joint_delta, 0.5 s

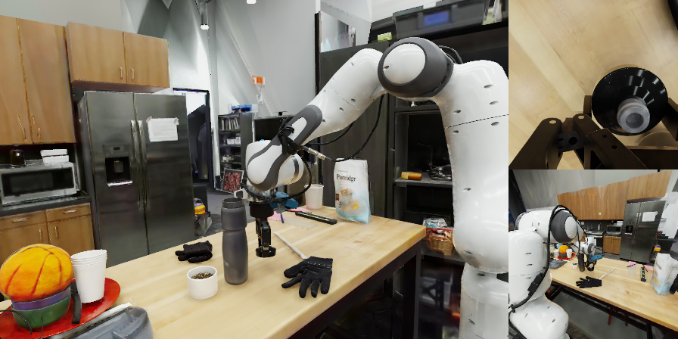R joints 3 11 7 -122 -1 133 -49, 548 102 53, -4 2 -100, -86 51 4, 65. Camera -125 661 432, 78 -62 -14, -63 -78 -4

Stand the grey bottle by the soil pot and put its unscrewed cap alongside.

R510537491472468581536459
